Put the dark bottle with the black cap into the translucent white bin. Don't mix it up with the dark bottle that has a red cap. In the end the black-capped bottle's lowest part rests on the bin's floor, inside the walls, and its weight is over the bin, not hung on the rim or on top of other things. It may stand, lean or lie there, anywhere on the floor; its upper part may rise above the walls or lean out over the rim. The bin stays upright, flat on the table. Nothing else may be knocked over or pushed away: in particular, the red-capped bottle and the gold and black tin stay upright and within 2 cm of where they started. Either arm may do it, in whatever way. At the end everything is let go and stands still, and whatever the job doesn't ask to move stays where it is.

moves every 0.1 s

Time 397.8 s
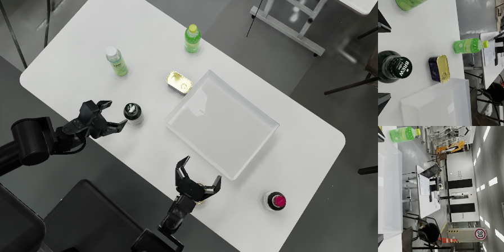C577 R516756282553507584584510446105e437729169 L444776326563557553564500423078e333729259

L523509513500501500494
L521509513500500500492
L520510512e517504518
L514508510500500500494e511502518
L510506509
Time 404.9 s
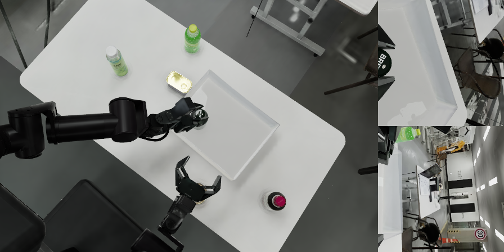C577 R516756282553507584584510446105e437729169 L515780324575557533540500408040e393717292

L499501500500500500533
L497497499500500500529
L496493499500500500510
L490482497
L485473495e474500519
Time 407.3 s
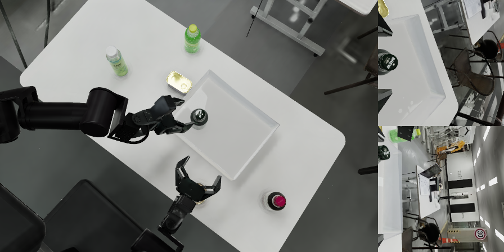C577 R516756282553507584584510446105e437729169 L502757318575557533540500408070e375717303

done
